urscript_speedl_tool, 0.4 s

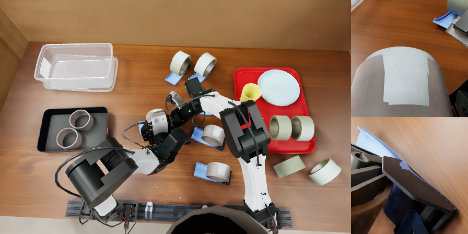R -28 890 356, -72 68 -14, 48 64 60, 0. L -70 831 336, -20 42 89, 97 -3 24, 92. Camera 908, 0 92 39, 100 0 0

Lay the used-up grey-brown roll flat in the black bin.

speedl(in_tool([-0.002, 0.001, 0.000, 0.00, 0.00, 0.00]), a=5) # right
rq_move(254) # right
speedl(in_tool([0.002, 0.001, 0.000, 0.00, -0.01, 0.00]), a=5) # left
rq_move(0) # left
